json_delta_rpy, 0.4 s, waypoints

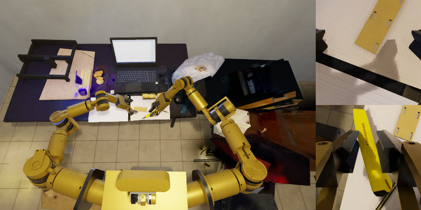R 466 1 72, -13 45 -88, 96 27 -1, 22. L 528 129 41, 19 -43 -88, -92 -40 -1, 91. Camera -24 -31 1272, 42 -1 -91, 1 -100 2

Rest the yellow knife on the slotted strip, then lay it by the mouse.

{"right": {"position": {"x": 0.4, "y": 0.5, "z": 2.2}, "rotation": {"roll": -0.3, "pitch": 0.2, "yaw": -1.0}, "grip": 0.10}, "left": {"position": {"x": -0.1, "y": 0.0, "z": 0.0}, "rotation": {"roll": 0.0, "pitch": 0.1, "yaw": 0.0}}}
